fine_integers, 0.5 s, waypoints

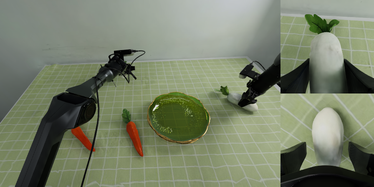R 429 -441 45, 13 11 -99, -70 72 -2, 75. L 649 130 64, 75 6 -66, 8 -100 0, 49. Camera -2 16 535, 70 2 -71, -1 -100 -4
42917,-44107,4483,-11249,27548,750,7460,64933,13013,6409,-28294,-1086,-12753,4854

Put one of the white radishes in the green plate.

43066,-43937,3030,-11080,27629,893,7478,53653,5461,8078,-28711,-2343,-10546,468
